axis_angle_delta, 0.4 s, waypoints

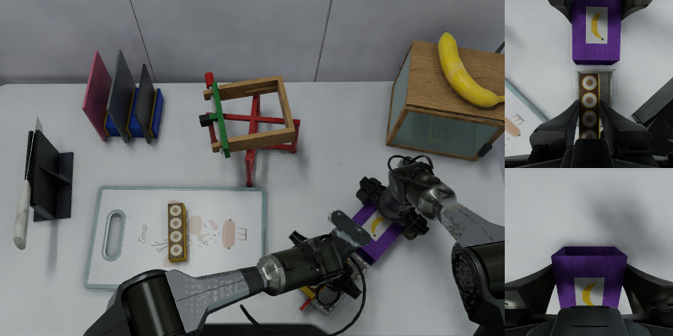R 337 -253 28, 6 -4 -100, -68 -74 -1, 90. L 217 -122 76, 18 -18 -97, -69 -73 1, 33. Camera 5 4 999, 41 2 -91, 2 -100 -2

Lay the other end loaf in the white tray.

right gripper: 8.0
left position: 1.0 -0.6 -0.9; rotation: 0.19 -0.78 0.59 0.8; gripper: 3.1
